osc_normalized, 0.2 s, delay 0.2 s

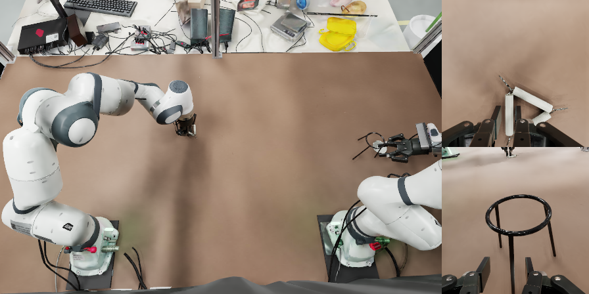R 325 -725 80, 14 82 -55, 97 -22 -8, 46. L 470 159 18, -1 0 -100, 85 -53 0, 21. Camera -146 28 1152, 42 -2 -91, -3 -100 1

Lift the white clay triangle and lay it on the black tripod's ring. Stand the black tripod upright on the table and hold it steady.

[-0.002, -0.003, 0.003, -0.004, 0.000, 0.003, -0.04, 0.001, 0.001, 0.004, 0.000, 0.000, 0.000, 0.53]
